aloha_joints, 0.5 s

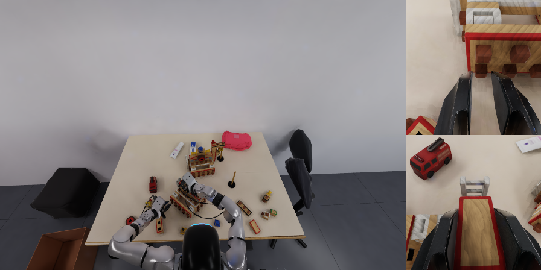R joints -91 -23 60 26 78 39 -4, 388 111 131, 52 68 -52, 80 -61 0, 31. L joints -66 90 -101 -7 -81 -21 -11, 296 193 55, 69 -53 -49, -61 -80 0, 17. Camera -61 -8 1004, 70 1 -72, 2 -100 1
[-1.147, 1.575, -1.755, -0.115, -1.414, -0.371, -0.191, 0.21, -1.582, -0.397, 1.050, 0.449, 1.361, 0.677, -0.070, 0.38]

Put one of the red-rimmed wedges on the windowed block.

[-1.147, 1.575, -1.755, -0.115, -1.414, -0.371, -0.191, 0.21, -1.575, -0.394, 1.044, 0.441, 1.360, 0.684, -0.081, 0.63]
